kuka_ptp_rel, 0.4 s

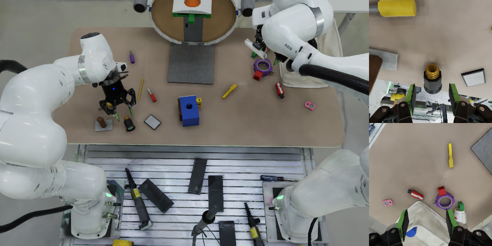R joints 40 -22 -16 -120 -8 100 -105, 419 -253 278, 1 0 -100, 73 69 0, 60. L joints -7 -14 -3 -148 -19 109 -26, 298 280 54, -42 -21 -88, 43 -90 0, 54. Camera -245 18 1165, 42 2 -91, 2 -100 -1

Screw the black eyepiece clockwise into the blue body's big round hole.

R: PTP_REL {A1 -0.09, A2 0.05, A3 0.06, A4 0.03, A5 0.01, A6 -0.02, A7 0.00}
R: GRIP(60.3)
L: PTP_REL {A1 -0.60, A2 0.69, A3 -0.22, A4 -1.90, A5 -0.70, A6 2.60, A7 0.33}
L: GRIP(54.0)
